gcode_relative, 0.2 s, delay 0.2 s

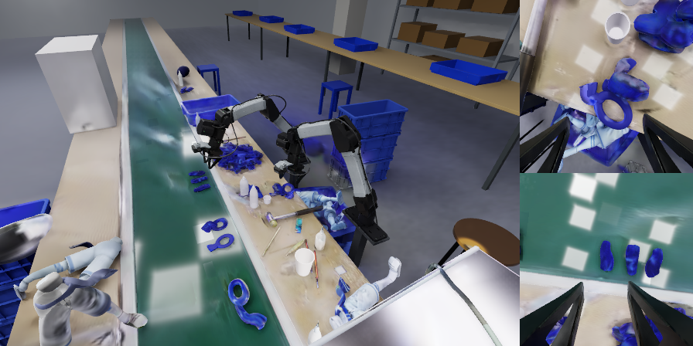R 540 -223 138, 42 6 -91, 15 -99 0, 57. L 198 -24 76, 24 15 -96, 38 -92 -5, 93. Camera 727 929 878, -30 -76 -57, -93 37 -1

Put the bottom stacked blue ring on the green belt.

T1 G91 G1 X0.0 Y0.0 Z0.0 A0.0 B0.0 C0.0 S58.4
T2 G91 G1 X0.3 Y0.8 Z0.0 A-0.1 B0.1 C0.1 S93.9
